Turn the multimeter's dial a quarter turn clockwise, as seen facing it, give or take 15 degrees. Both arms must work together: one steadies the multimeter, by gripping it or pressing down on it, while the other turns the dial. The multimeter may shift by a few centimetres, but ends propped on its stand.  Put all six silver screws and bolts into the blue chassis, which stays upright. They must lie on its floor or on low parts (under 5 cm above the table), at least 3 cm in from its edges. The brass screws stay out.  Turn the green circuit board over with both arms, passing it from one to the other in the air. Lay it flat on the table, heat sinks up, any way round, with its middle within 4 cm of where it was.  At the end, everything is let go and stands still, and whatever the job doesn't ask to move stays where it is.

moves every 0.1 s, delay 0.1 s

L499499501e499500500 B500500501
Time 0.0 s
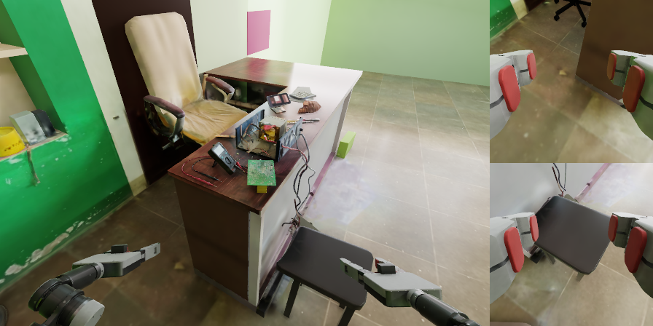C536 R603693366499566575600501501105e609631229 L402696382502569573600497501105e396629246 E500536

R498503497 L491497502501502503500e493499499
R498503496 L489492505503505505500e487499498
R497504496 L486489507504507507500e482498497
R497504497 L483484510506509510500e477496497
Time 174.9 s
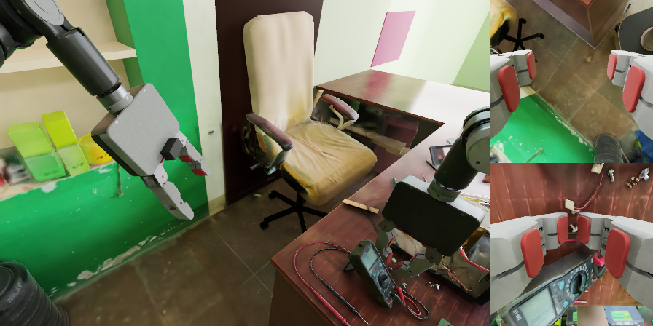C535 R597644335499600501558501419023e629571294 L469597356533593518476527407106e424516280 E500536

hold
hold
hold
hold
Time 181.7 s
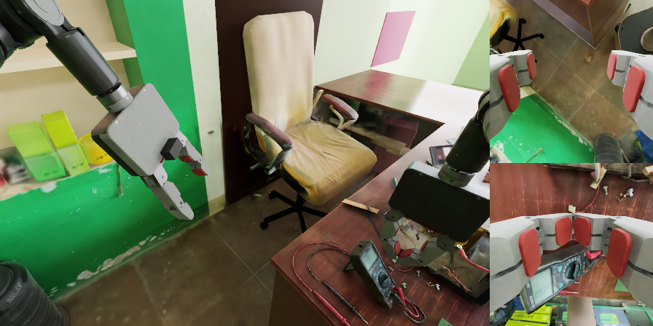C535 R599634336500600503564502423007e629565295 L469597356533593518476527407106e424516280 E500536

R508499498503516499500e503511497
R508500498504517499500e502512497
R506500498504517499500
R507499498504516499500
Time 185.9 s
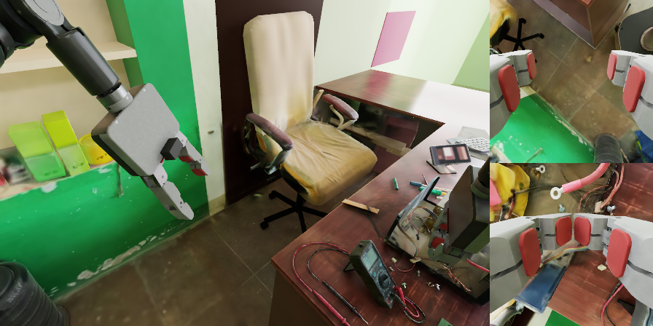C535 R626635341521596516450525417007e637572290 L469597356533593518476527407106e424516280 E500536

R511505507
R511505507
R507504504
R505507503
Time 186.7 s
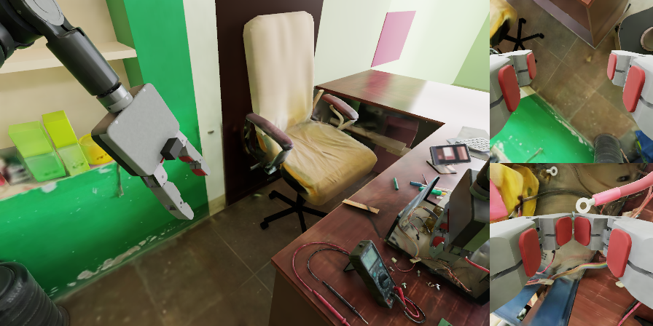C535 R632641346521596516450525417007e640573287 L469597356533593518476527407106e424516280 E500536

R501505500500500500513
R500501500500500500509
R500499500500500500509
R500496500
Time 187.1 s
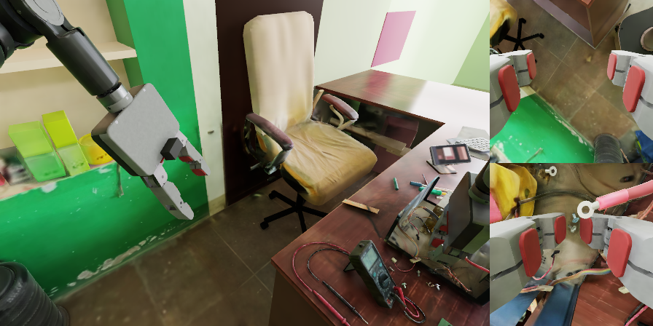C535 R633643346521596516450525417023e640574287 L469597356533593518476527407106e424516280 E500536

R500494500
R493485495
R485476490
R486483491
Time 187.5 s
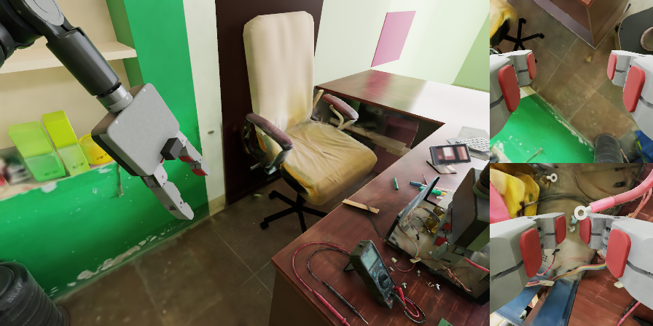C535 R632638344521596516449525417023e639572288 L469597356533593518476527407106e424516280 E500536

R488493494
R489497493
R489497492
R489497493
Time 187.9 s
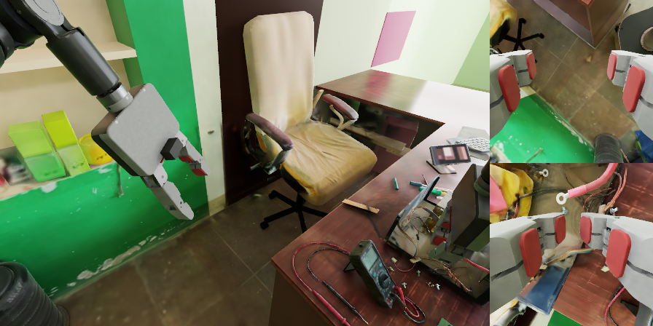C535 R627634341521596516449525418025e637571290 L469597356533593518476527407106e424516280 E500536

R489497493
R489497492e491505504
R490497494e491505504
R491499496500507502527
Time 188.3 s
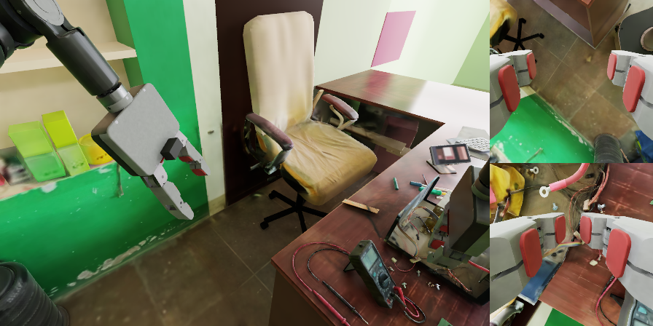C535 R622632337521596516450525417026e634572291 L469597356533593518476527407106e424516280 E500536

R493500497500515503526
R492500497500517504507
R492500497501517504500
R493499498501517503500
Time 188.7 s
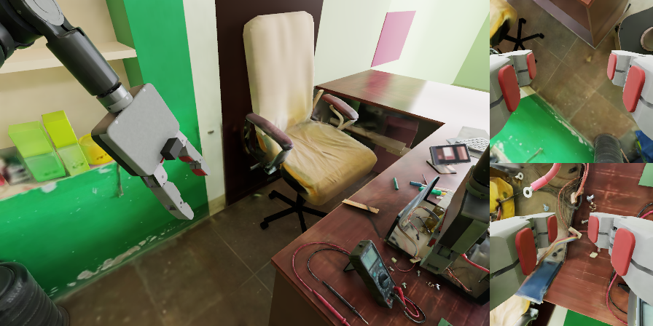C535 R619632336519597512432522430048e630573293 L469597356533593518476527407106e424516280 E500536

R492499497500517503505
R492500497500517503500
R492500497501517504500
R492500497501517504500e499496501
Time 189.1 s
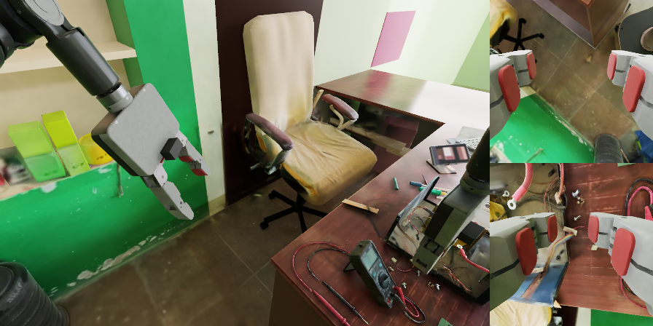C535 R615632334517598508415519451049e626573295 L469597356533593518476527407106e424516280 E500536

R493500497500517503500e499495501
R493500497500517503500
R493500497500517503500
R492500497500517504500
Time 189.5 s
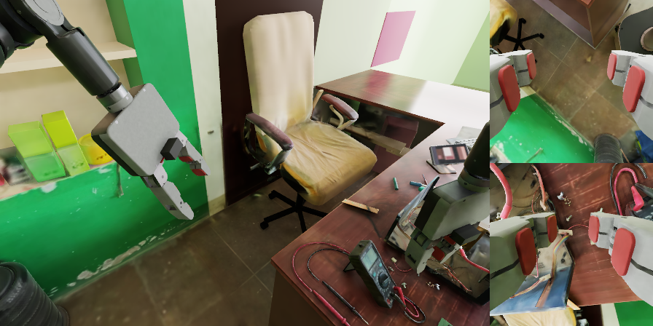C535 R612632333514599504404514476051e625572295 L469597356533593518476527407106e424516280 E500536

R492500498501517504500
R496500499501509502505
R496500498500508502500e505496499
R495500497500513502500e505495499
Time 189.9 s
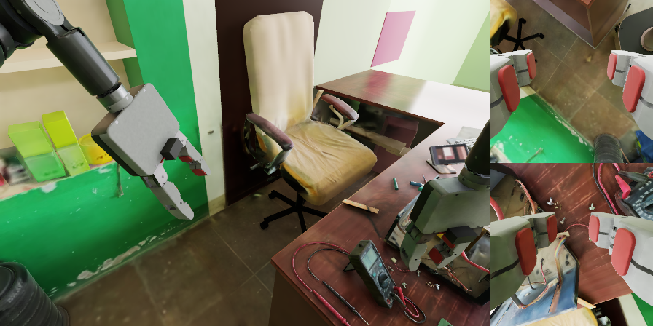C535 R609632332509600502400509497052e623572296 L469597356533593518476527407106e424516280 E500536

R497499499500511501500
R496500499500509502500
R496500498501510502500
R496500498501510502500
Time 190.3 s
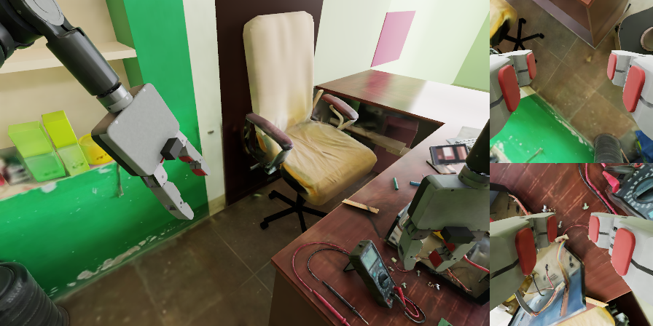C535 R608631331507600501401507514052e624571296 L469597356533593518476527407106e424516280 E500536

R497500499500507502500e506497499
R498501499500505501500e507496498
R498502499500506501500
R497502499500506501500
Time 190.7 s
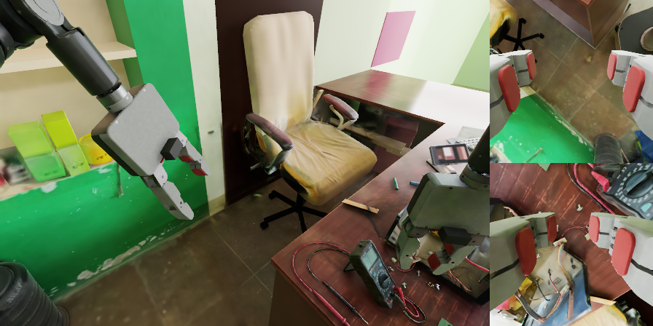C535 R606632330504600501403504525053e625571295 L469597356533593518476527407106e424516280 E500536

R497502499500506501500
R498502499500505501500
R498502499500504501505e506499498
R499501500500503501500e507497498
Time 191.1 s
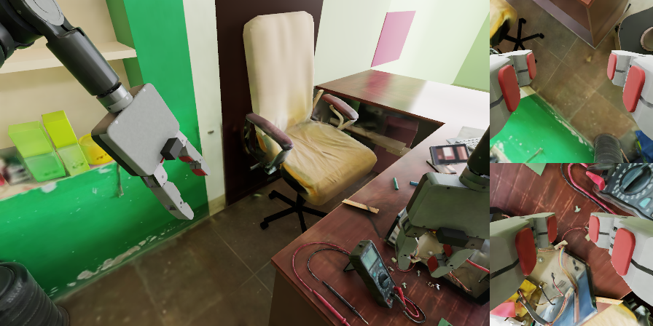C535 R605632330503600500406503533053e625572295 L469597356533593518476527407106e424516280 E500536

R498498499500509502500
R494496497501516503500
R496497498501510501500
hold
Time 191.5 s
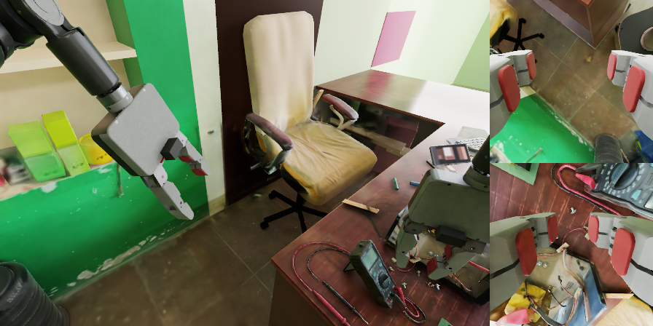C535 R604631329500600501412500547052e626572295 L469597356533593518476527407106e424516280 E500536

hold
hold
hold
hold
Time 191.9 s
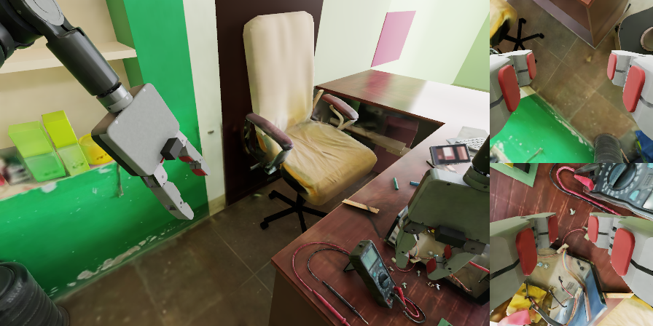C535 R604631329500600501412500547051e626572295 L469597356533593518476527407106e424516280 E500536

hold
hold
hold
hold
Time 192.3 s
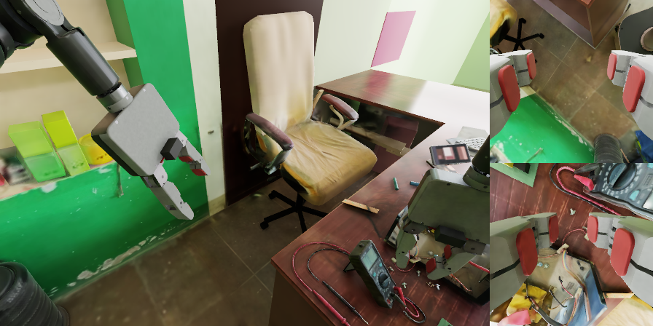C535 R604631329500600501412500547051e626572295 L469597356533593518476527407106e424516280 E500536

hold
hold
hold
R500501500500500500505
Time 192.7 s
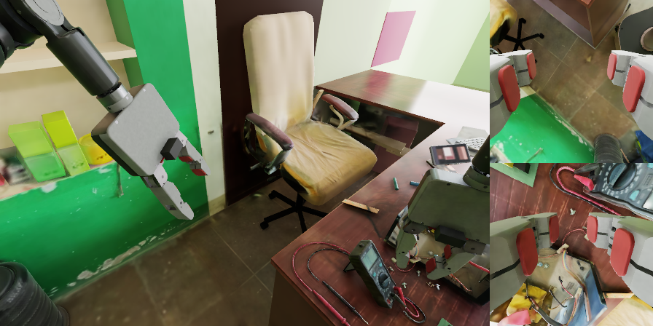C535 R604631329500600501412500547050e626572295 L469597356533593518476527407106e424516280 E500536

R499501500
R500500500
hold
hold
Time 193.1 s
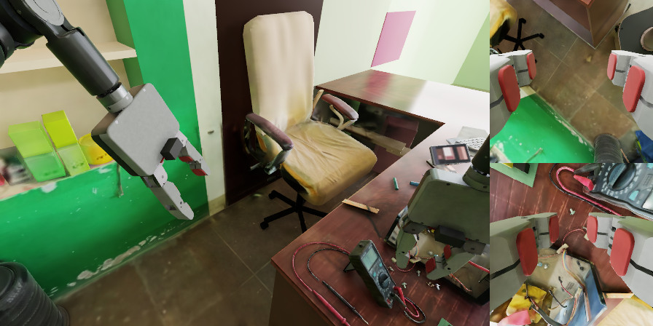C535 R604631329500600501412500548049e626572295 L469597356533593518476527407106e424516280 E500536

hold
hold
hold
hold
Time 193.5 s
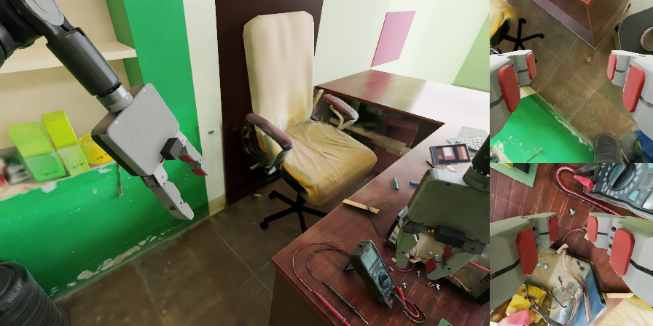C535 R604631329500600501412500548048e626572295 L469597356533593518476527407106e424516280 E500536

hold
hold
hold
hold
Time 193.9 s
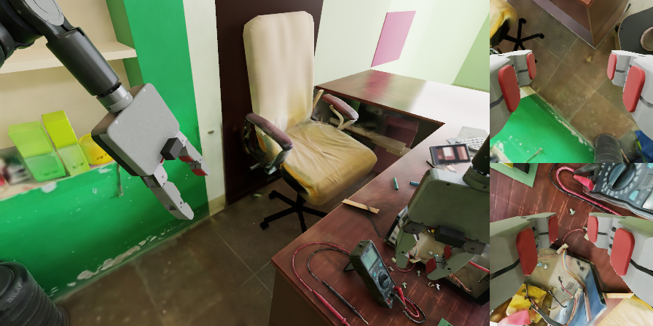C535 R604631329500600501412500548048e626572295 L469597356533593518476527407106e424516280 E500536

R500501500500500500505
hold
hold
hold
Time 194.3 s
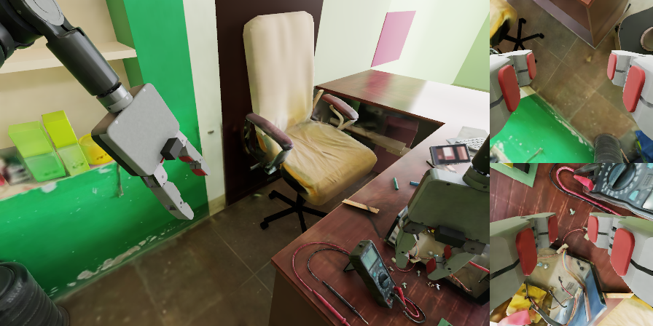C535 R604631329500600501412500548048e626572295 L469597356533593518476527407106e424516280 E500536

R500500500500500500505
hold
hold
hold
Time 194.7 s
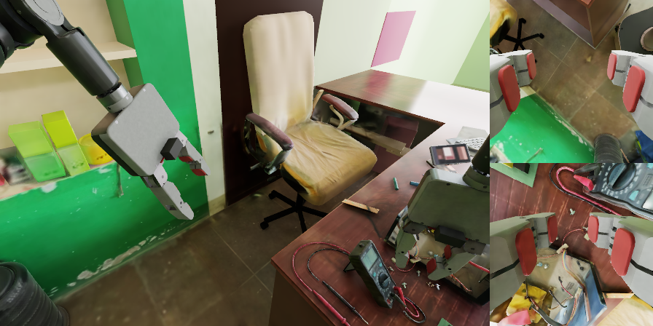C535 R604631329500600501412500548049e626572295 L469597356533593518476527407106e424516280 E500536

hold
hold
hold
hold
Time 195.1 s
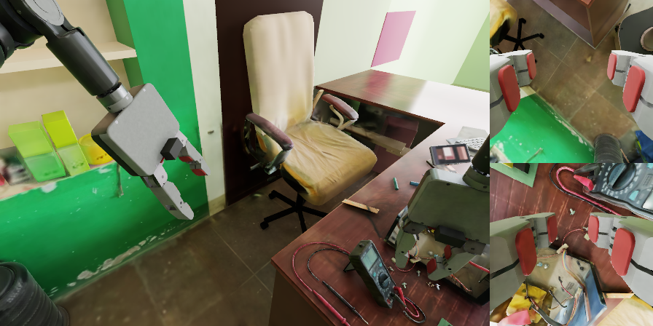C535 R604631329500600501412500548050e626572295 L469597356533593518476527407106e424516280 E500536

hold
hold
hold
hold
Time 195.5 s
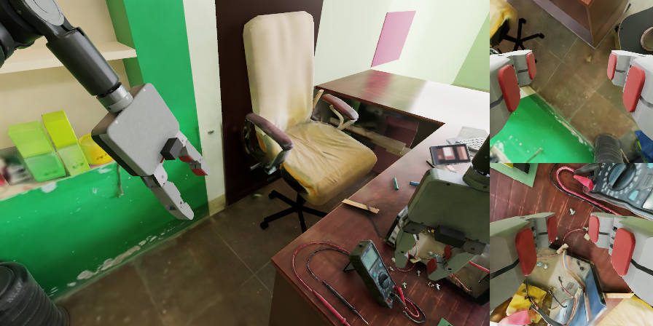C535 R604631329500600501412500548051e626572295 L469597356533593518476527407106e424516280 E500536

hold
R500500500500500500505
hold
hold
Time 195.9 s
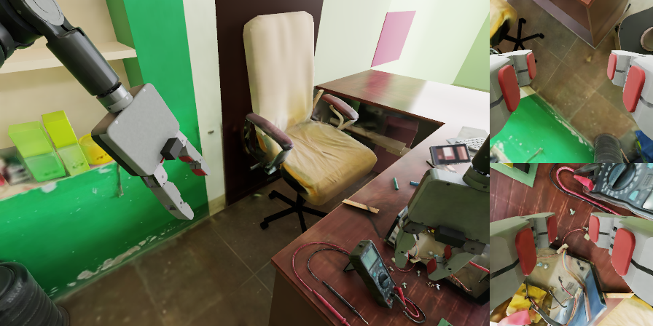C535 R604631329500600501412500548051e626572295 L469597356533593518476527407106e424516280 E500536

hold
R500501500500500500505
hold
hold
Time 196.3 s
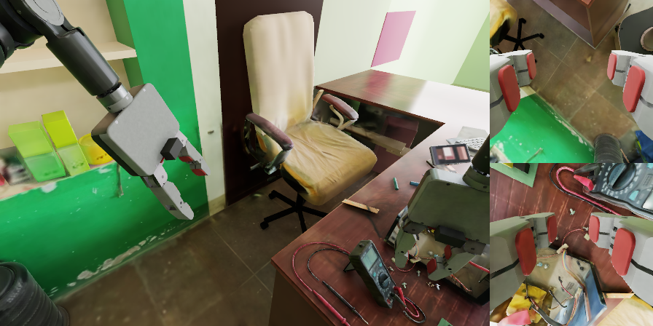C535 R604631329500600501412500548052e626572295 L469597356533593518476527407106e424516280 E500536

hold
hold
hold
hold
